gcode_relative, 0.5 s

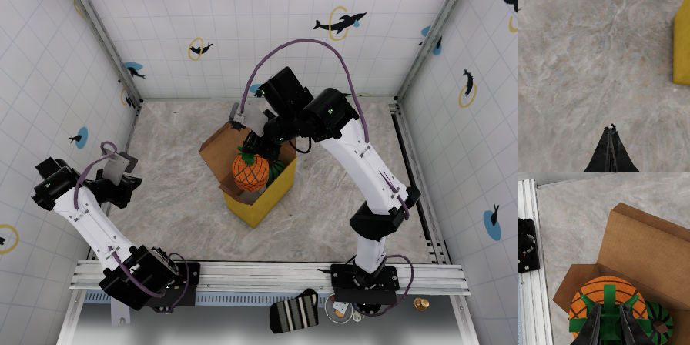R 230 38 386, 16 66 -74, 97 -23 0, 13. L 198 352 262, 61 -35 -71, -49 -87 1, 0. Camera -165 -14 946, 50 4 -87, 2 -100 -3

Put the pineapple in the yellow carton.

T1 G91 G1 X7.2 Y7.5 Z-35.0 A-1.0 B0.9 C0.0 S0.0
